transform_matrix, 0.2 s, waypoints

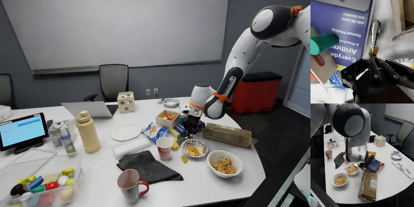R 572 7 28, 15 10 -98, -98 -7 -16, 7. Camera 18 590 630, 77 -48 -42, -56 -83 -7
matrix: 0.084 -0.984 0.155 0.572 -0.992 -0.068 0.105 0.007 -0.093 -0.162 -0.982 0.028; gripper: 0.007

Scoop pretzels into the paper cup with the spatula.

matrix: 0.041 -0.987 0.153 0.571 -0.993 -0.024 0.114 -0.007 -0.108 -0.157 -0.982 0.028; gripper: 0.000
